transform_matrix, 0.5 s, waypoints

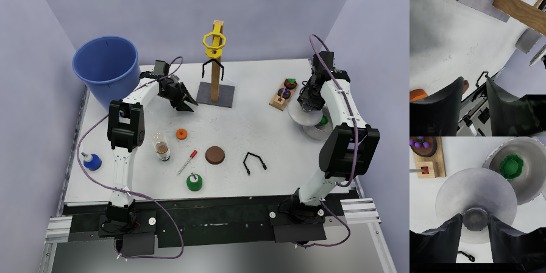R 377 -392 164, 38 -30 -88, -62 -79 1, 38. L 458 55 75, 10 -72 -69, 29 -64 71, 32. Camera -158 35 957, 47 -2 -88, -5 -100 0
right matrix: 0.692 -0.617 0.376 0.377 -0.537 -0.787 -0.304 -0.392 0.483 0.009 -0.875 0.164; gripper: 0.038
left matrix: 0.952 0.292 0.097 0.458 0.269 -0.639 -0.720 0.055 -0.148 0.711 -0.687 0.075; gripper: 0.032

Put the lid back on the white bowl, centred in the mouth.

right matrix: 0.691 -0.607 0.393 0.345 -0.528 -0.795 -0.299 -0.462 0.494 -0.001 -0.870 0.155; gripper: 0.000
left matrix: 0.951 0.293 0.096 0.458 0.270 -0.639 -0.720 0.055 -0.150 0.711 -0.687 0.075
